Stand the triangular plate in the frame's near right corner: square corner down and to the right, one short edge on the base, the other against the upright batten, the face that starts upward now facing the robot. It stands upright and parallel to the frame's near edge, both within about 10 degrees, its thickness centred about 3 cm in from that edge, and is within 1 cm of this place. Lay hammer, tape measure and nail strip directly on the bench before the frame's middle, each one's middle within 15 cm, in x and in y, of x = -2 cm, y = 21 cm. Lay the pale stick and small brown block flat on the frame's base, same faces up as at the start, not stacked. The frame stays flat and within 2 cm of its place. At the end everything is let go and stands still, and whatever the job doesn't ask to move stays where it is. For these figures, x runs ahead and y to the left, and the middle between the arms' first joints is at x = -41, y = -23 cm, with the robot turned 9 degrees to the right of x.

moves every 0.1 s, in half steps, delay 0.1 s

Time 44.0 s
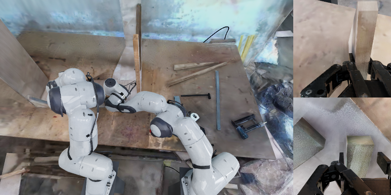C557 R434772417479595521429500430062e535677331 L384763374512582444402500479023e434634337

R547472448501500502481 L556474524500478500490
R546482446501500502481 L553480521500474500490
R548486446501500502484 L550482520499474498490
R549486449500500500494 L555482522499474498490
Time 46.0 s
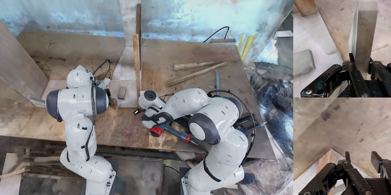C557 R495759386479595522428500430042e569626309 L441754401552582477461499408023e440626326

R560494524 L555496522501474497490
R559496527500494500500 L553498523502474499490
R557496528499490498500 L555498522500472500490
R556496530499488496500 L555498522500474500490
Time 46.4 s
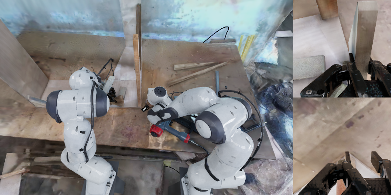C557 R509758392479595521430501429042e575625308 L452754406556582488480500402023e442625323

R556496535497484497500 L548500518500478500490
R552498536496482495500 L541502517502482499490
R553500538496482495500 L537502514502484499490
R550500537498482494500 L534504511499488498490
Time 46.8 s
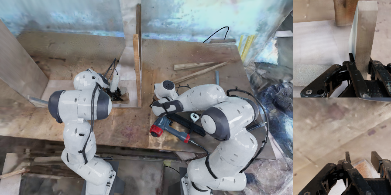C557 R522757399481597517438502421042e582625310 L462755410557582497495500400023e444625322

R552500536498482494500 L531504510499492498490
R555500537496482495500 L526506512
R555502539496482495500 L521508511
R555502539498482494500 L520508507
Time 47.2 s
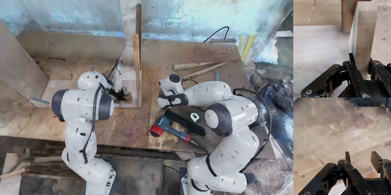C557 R534758407483598513449502414042e587627313 L468757412557582500500500400023e446625323

R555504537498482494500 L517508506
R556504535497482493500 L514508503
R560504535497482493500 L512510504
R560504533498482494500 L508510503
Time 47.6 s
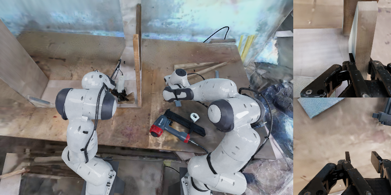C557 R547758414486599509461503408042e592630317 L471759412557582499500499400023e448627324

R559504531498482494500 L506504504
R561506531497482493500 L503496503
R560506529497482493500 L501494502
R562506528498482494500 L500496500
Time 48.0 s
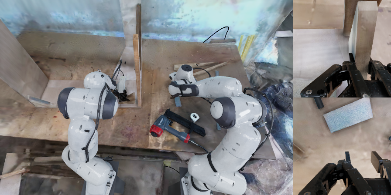C557 R560759421490599506474503404042e596633320 L472761413557582500500500400023e449628325

R566506527498482494500 L500496500
R565506525498482494500e512516515 L500496500
R562506524497482493500e509514514 L500496500
R562504524497482493500 L500496500
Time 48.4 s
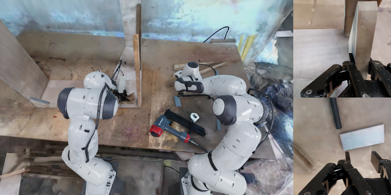C557 R574760425494600503487502401042e600636323 L472760413557582500500500400023e449628325

R563506521498482494500
R567506520498484494500
R568504517498486494500
R565502518498486494500
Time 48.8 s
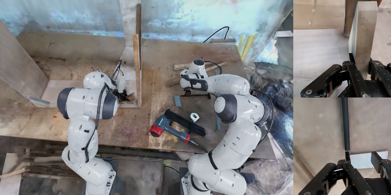C557 R589761429498600501499500400042e604638325 L472760413558582500500500400023e449627325

R567502518499492498500
R568504515
R567502513
R560500512
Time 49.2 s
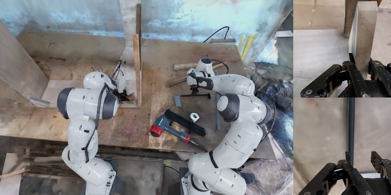C557 R603762432500600500503500400042e608641326 L473760413558582500500500400023e449627325

R553498510
R543500507
R533500507
R524500508
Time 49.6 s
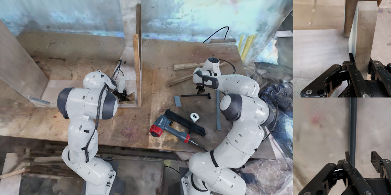C557 R615761433500600500503500400042e612643326 L473760413558582500500500400023e449627325

R515500505
R514500503
R511500502
R514500503
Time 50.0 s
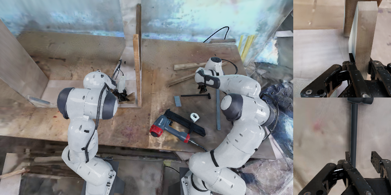C557 R618761434500600500503500400042e613644326 L473760413558582500500500400023e449627325

R514500503
R512500504
R512500504
R508500503
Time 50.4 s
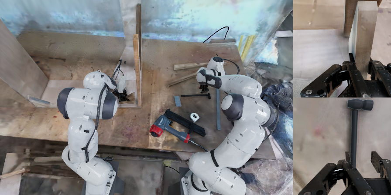C557 R621761434500600500503500400042e614644326 L473760413558582500500500400023e449627325

R503500503
hold
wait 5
R500508500 L511510500501498502490
R502516499 L524520502
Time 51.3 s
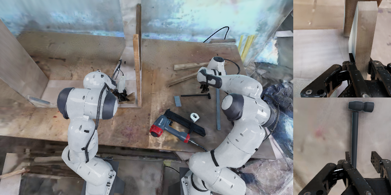C557 R622761435500600500503500400042e615645327 L473760413558582500500500400023e449628325

R503542501 L531526503
R506556504 L524524506
R504548505 L509512507
R502534506 L504504505
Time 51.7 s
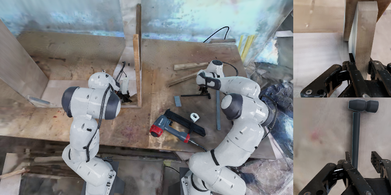C557 R622770434499600500504500400042e616648329 L477764413557582500501500400023e452629326

R501524502 L503502503
R500530500 L503502503
R503528501 L503502503
R503518503 L503502503
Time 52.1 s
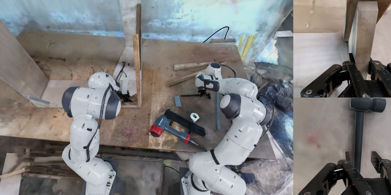C557 R622776434499600500504500400042e617652331 L477764413557582500501500400023e452629327

R501510504
R501512502
R503514501
R503516501
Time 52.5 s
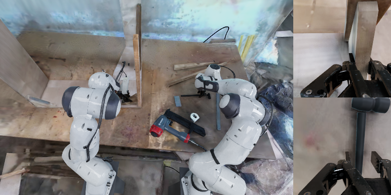C557 R622779435499600500504500400042e617653332 L478764413557582500501500400023e452629327

R501516502
R501508502499500498460
R501502502499500498460
R502500499499500498461
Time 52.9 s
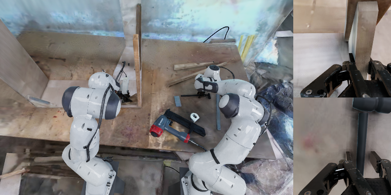C557 R622781435499600499504499400035e617655333 L478764413557582500501500400023e452629327

R502502499500500500471
R501502497500500500481
R501504497500500500486
R501504497500500500486
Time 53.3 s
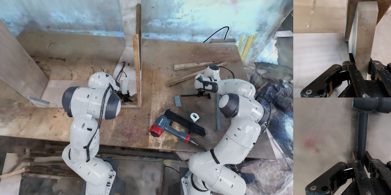C557 R622781435500600499504499400015e617654333 L478764413557582500501500400023e452629327

R501504497500500500486
R501504497
R501504497
R501504497
R501504497
R501504497
R501504497
R495486493 L502502499500500500524
R488468490 L500502500500500500524
R468452478 L500502500500500500523
R451444473 L494500500500500500514
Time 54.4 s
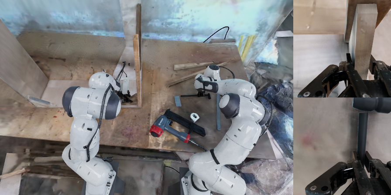C557 R621778433500600499504499400015e616652331 L478764413557582501501500400037e452629327

R445452467 L495498498500500500505
R446462469 L483484496
R448466469502502499490 L470472494
R442466466 L460464491
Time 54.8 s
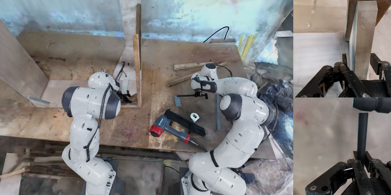C557 R610770427500600499504499400015e611643326 L476763414557582501501501400046e451629326

R440468467 L450468487
R440470467503502501490 L441474484
R443474468 L433474480
R442474466 L432476479500502504500
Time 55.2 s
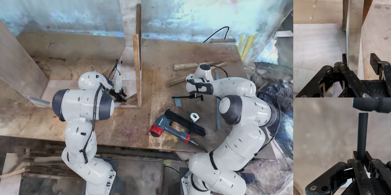C557 R597765420500600499503499400015e606635320 L465757412557582501501500400046e445625322

R440472467500502500490 L434484478501504508500
R439474468 L437486479499504509500
R441476469 L432488479499504509500
R440478467502502499490 L431488475499504509500
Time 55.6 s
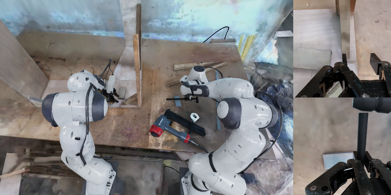C557 R585761412500600499502499400015e601630315 L451753408553585500499501400046e440622318

R440478467 L433488474501504508500
R439476468 L434490473502506510500
R439478469502504499490 L433490474502506510500
R441480469 L434492473500504511500
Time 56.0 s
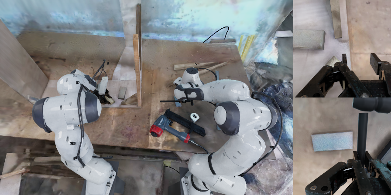C557 R572757405500600499501499400015e595625310 L437751403547588499495502400046e435620313

R439480469 L432490472500504511500
R439478469 L432488472502504510500
R438480472 L436488471502504510500
R437482470500502500490 L435488469502504510500
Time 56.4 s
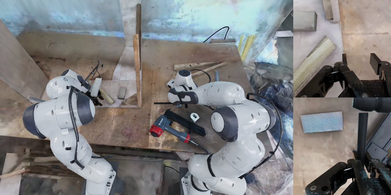C557 R560754399500600500500500400015e589622305 L423749398540591499492502400046e431618309

R437482470 L437488468500504511500
R437480470 L436486471499504509500
R437482470500502500490 L437486468501504508500
R438484472 L437486468502504510500
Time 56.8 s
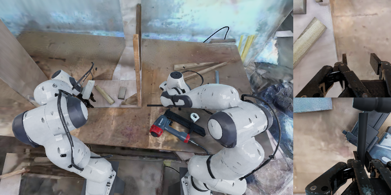C557 R546752392500600499499499400015e585621301 L409746392534594498489502401046e426617302

R437484475502502499490 L436486466502504510500
R437484475 L437486468500504511500
R434486473502502499490 L437486468500504511500
R435488475 L439486468500504511500
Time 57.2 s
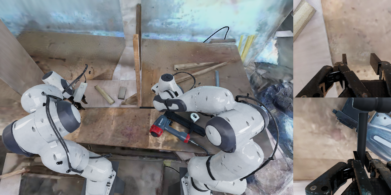C557 R533749386500600500498500400015e581620299 L396744386527596498486502401046e422616296

R435488480 L438486466501504508500
R433490480500502500490 L437488468501504508500
R433492480 L437488470502504510500
R433494482 L436486471500504511500
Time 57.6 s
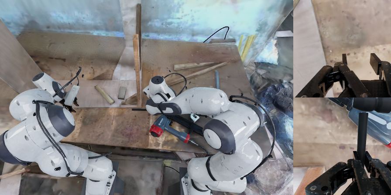C557 R519748381500600500497500400015e578620299 L382741380520598498483502402046e420616291

R432494485500502500490 L436486471502504510500
R430496486 L433488470502504510500
R431498487 L436488471502506510500
R431500487502502499490e475512520 L436488473500506511500
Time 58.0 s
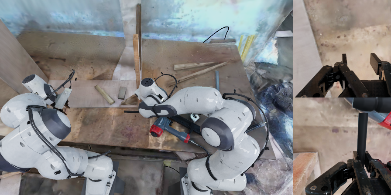C557 R505748377500600499496499400015e576622303 L369738374513599499479502402046e418616287

R429500488e474514521 L434488473500504511500
R429502488 L440488476501504508500
R431502492500502500490 L444490476501504508500
R434506495 L447490477501504508500
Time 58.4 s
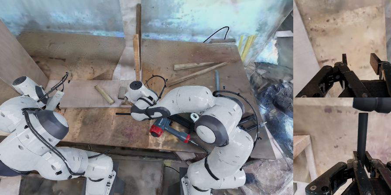C557 R490749373500600500495499400015e571625308 L356736369506600499476501403046e417616285

R429506493502502499490 L452492482501502508500
R428506491 L457494482e504500509
R429506493 L460494485500502504500e505500513
R432508496499502498490 L463494488500502504540
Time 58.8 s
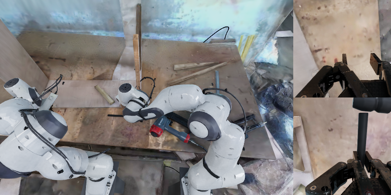C557 R476752370500600500494500400015e565631315 L346734365502600500475500403046e417616284

R430510496 L471494492501502502540
R428510495 L472496487501502502538
R430512496502502499490 L472496489500500500528
R432514496 L478496493498500501518
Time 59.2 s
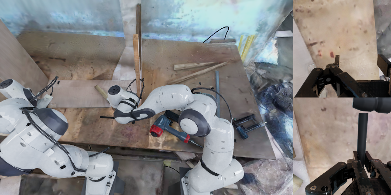C557 R462755369500600499493499400015e557638320 L340733362500600500473500404074e417616286

R430514496 L479496495498500501509
R430516496503502501490 L483496494
R431518498 L485498493
R433520498500502500490 L485498493
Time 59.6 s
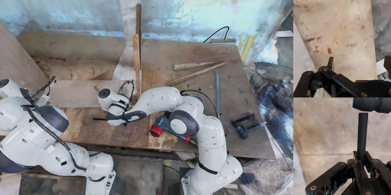C557 R448760367500600500492500400015e548647323 L336732361500600500473500404088e417616288

R433524498 L490498497
R434524499
R435526499
R444530500502502499490
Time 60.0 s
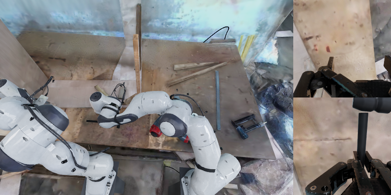C557 R435767365500600499491499400015e539658324 L334731361500600500473500404088e417616289

R456530502
R467526502
R473518502
R477510502
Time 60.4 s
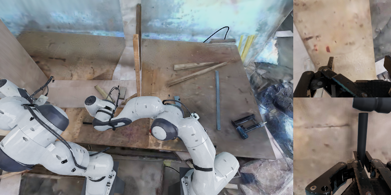C557 R427775365501600499490499400015e531667324 L334731361500600500473500404088e417616289

R484502502
R490504502
R494506502
R492508501
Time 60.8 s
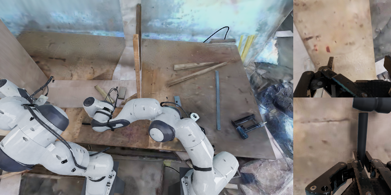C557 R424778365501600499490499400015e529671323 L334731361500600500473500404088e417616289

R490506502
R490504502
R493506503
R494504502
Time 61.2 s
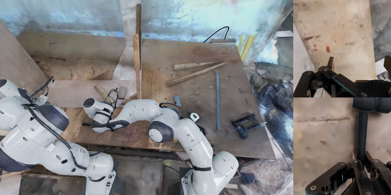C557 R424780365501600499490499400015e528673323 L334731361500600500473500404088e417616289

R496502500
R496502500
R496502500501500502518
R496502500501500502518
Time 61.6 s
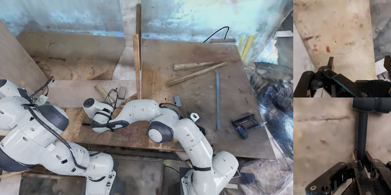C557 R423780365501600500490500400015e528674323 L334731361500600500473500404088e417616289

R496502500501500502518
R498502501500500500509
hold
hold
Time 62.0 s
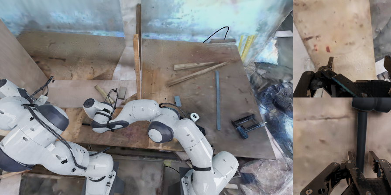C557 R423781365500600500490500400033e528674323 L334731361500600500473500404088e417616289

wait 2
R500494500
R500490500
R521468499
R539448496500502500500
R561446492500508500540
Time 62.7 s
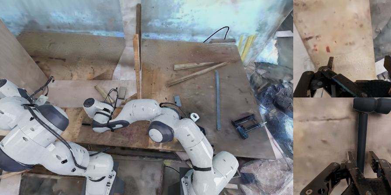C557 R425778365501600500490500400033e530671323 L334731361500600500473500404088e417616289

R567464492501510502540
R571484490501514504538
R572482492501518504528
R573480494501518502519
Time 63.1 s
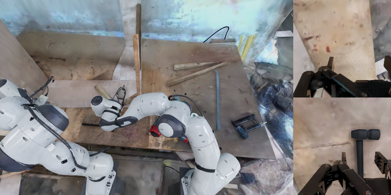C557 R439771365500600501481501402059e540656324 L334731361500600500473500404088e417616289

R570482493501518502510
R571488495501520504500
R572490498501520504500
R574488502503520503500
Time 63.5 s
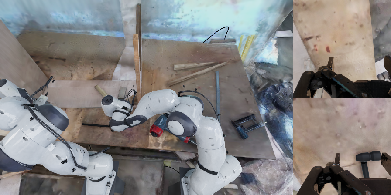C557 R453769364499600502467501406074e549645322 L334731361500600500473500404088e417616289

R572488503503520501500
R570490505503518501500
R570490510501518504500
R570490514501520504500
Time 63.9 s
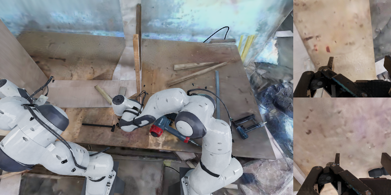C557 R468767366498600504454503411074e556637318 L334731361500600500473500404088e417616289

R571490514501520502500
R567488518503520501500
R566488522503520503500e521472471
R566490527503520503500
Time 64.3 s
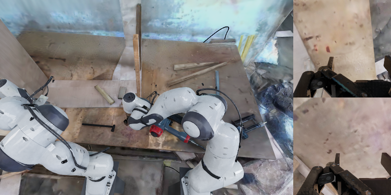C557 R482766371497600506441503419074e563631314 L334731361500600500473500404088e417616289

R564488527501518502500
R561488531501518502500
R561490532503520501500
R561492532503520503500
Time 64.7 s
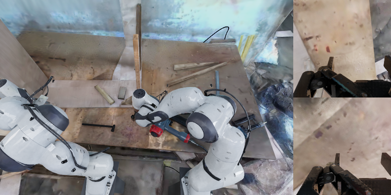C557 R495764378497600507430503429074e567628311 L334731361500600500473500404088e417616289

R559490531503518503500
R560490535503518501500
R560492535501520502500
R558492534501520502500
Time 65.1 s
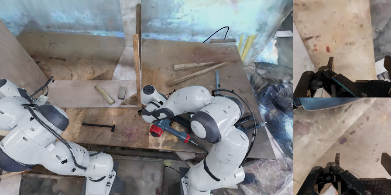C557 R508763386497599510420503439074e571626310 L334731361500600500473500404088e417616289

R562492534503520501500
R561494531503518501500
R558496529503518503500
R563496530501520504500
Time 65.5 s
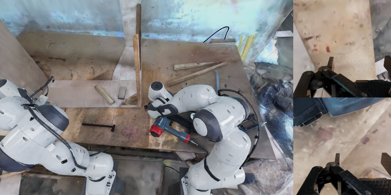C557 R520762394497599512413503452074e574626310 L334731361500600500473500404088e417616289

R564496529501520502500
R562496528503520501500
R561496526503520501500
R565496525503518501500
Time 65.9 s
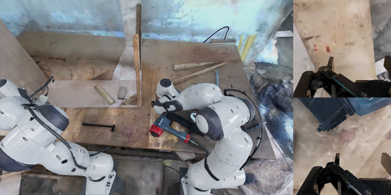C557 R534762400497599513406502465074e577626311 L334731361500600500473500404088e417616289

R565496525503518501500
R564496523503520503500
R563498521501520504500
R566498522501520504500
